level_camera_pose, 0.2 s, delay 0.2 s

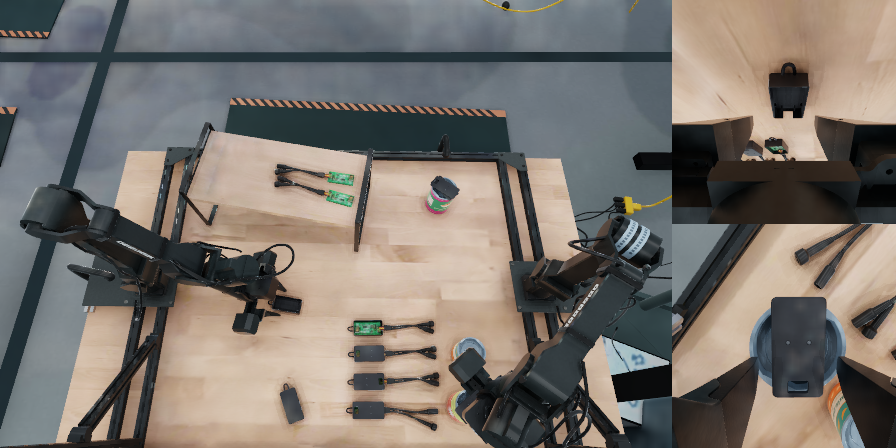R 291 914 38, -14 99 -10, -62 0 78, 44. L -123 985 258, 66 74 -13, 19 0 98, 55. Camera 1027, 1 91 42, 100 -1 0
R573728260486599490438500578044 L469746315566574487519500598055

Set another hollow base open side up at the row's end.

R573733260486599490438499579044 L468753316566574487519501598015
